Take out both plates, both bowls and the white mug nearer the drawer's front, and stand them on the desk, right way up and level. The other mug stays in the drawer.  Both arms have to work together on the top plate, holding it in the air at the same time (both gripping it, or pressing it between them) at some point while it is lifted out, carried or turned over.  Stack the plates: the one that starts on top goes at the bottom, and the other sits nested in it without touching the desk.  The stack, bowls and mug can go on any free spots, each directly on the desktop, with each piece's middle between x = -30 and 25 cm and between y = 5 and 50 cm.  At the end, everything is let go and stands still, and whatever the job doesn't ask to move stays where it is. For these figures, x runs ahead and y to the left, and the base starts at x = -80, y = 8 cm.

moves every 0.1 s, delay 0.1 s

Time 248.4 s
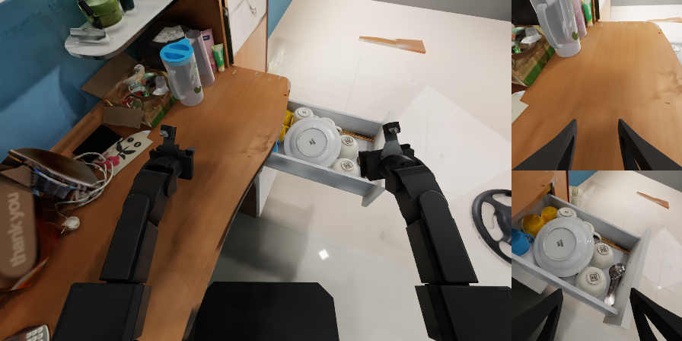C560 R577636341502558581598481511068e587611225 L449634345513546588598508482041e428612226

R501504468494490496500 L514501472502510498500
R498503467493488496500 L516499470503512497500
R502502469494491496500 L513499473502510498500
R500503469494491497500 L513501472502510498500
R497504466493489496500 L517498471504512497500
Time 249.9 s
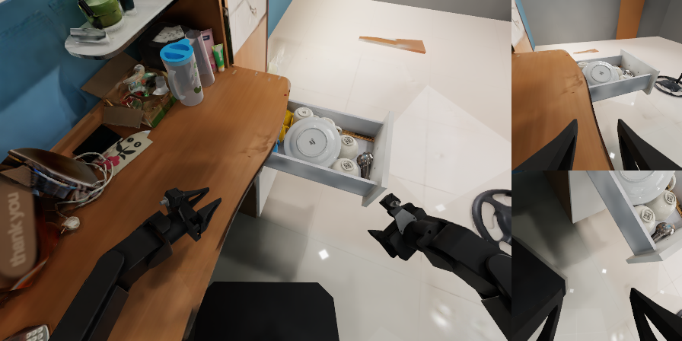C560 R574649294479584549575481564068e612592200 L473632308566521572574497433040e412603205

R500513469493490496500 L514503472502511499500
R500515468493489496500 L515501470502512498500
R500517466492490496500 L515504470501512498500
R503519466492490495500 L514504470502511498500
R503521466492490496500 L514505471502511498500
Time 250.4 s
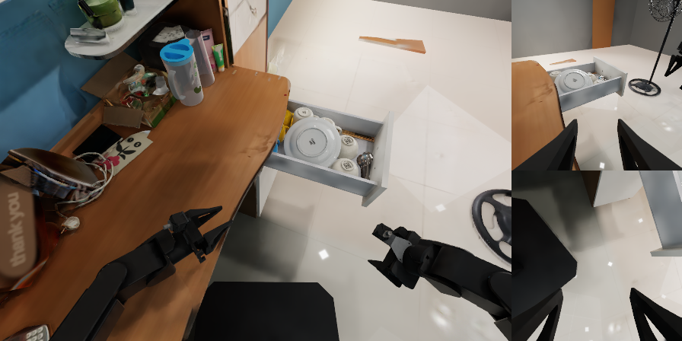C560 R572656279475590535561486578068e617587198 L481631295580512559560497420040e408600203

R504523464491490496500 L514506469500511498500
R504523464491490495500 L514507470500511499500
R504523464492491495500 L513507469501511499500
R504521467492491496500 L512507471501510499500
R505515475494494497500 L506507479499507500500
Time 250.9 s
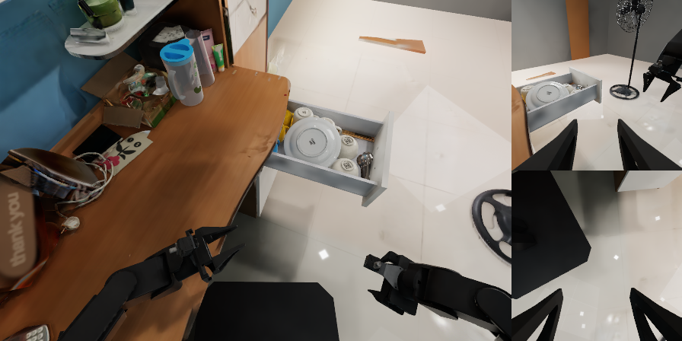C560 R570666264475595520546493589068e619584198 L489630283590504544544499410040e406599204

R507511482496495497500 L505507482499506500500
R506511481495495497500 L504507483500506500500
R506511480495495497500 L505508483499506501500
R506510484496496497500 L503507486499505501500
R506508486497497498500 L502505489500504501500
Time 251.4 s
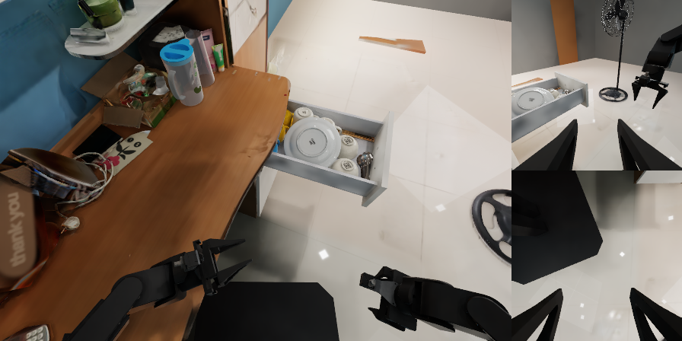C560 R570672256476597511537498593068e619584198 L494630275594500534534499406040e405599204

R506507488497497498500 L501506490500503501500
R506506488497497497500 L500505491500503501500
R506505489497498497500 L500506491499503502500
R506505490497498498500 L500506491499503501500
R505505490497498498500 L501506491500504501500
